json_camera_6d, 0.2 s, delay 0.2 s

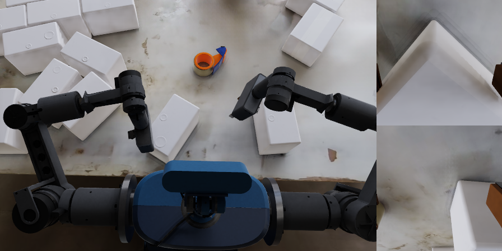R 173 -66 1003, -26 22 94, -46 83 -32, 68. L -144 46 994, -2 33 94, -16 -93 32, 68. Camera 1100, 1 -33 -94
{"right": {"position": [0.173, -0.066, 1.003], "rotation": [0.850, 0.513, 0.117, -0.457, 0.830, -0.321], "gripper": 0.068}, "left": {"position": [-0.144, 0.046, 0.994], "rotation": [-0.986, 0.150, -0.070, -0.165, -0.933, 0.321], "gripper": 0.068}}

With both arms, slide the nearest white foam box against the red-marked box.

{"right": {"position": [0.161, -0.059, 1.000], "rotation": [0.848, 0.508, 0.149, -0.444, 0.836, -0.322], "gripper": 0.068}, "left": {"position": [-0.119, 0.047, 0.994], "rotation": [-0.969, 0.227, -0.097, -0.246, -0.917, 0.315], "gripper": 0.068}}
